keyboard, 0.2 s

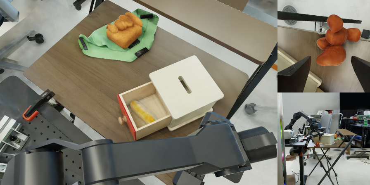R 150 561 108, 11 97 23, -49 25 -84, 60. Camera 610, 0 90 45, 100 0 0

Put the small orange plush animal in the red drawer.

> d1 f10 w1 x1
